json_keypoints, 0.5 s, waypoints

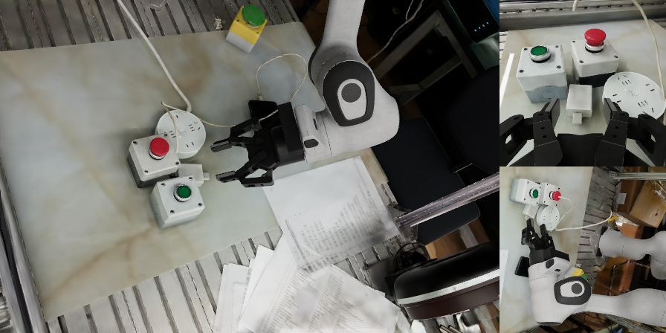R 574 -42 70, -19 -79 -58, -98 22 3, 52. Camera 810 -407 749, -26 51 -82, 40 83 39
{"arm": {"points": [596.8, 53.0, 140.4, 608.8, -49.6, 69.3, 538.3, -33.7, 71.4]}}

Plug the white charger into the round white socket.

{"arm": {"points": [605.9, 51.8, 112.8, 612.2, -53.9, 45.9, 543.3, -33.8, 46.1]}}
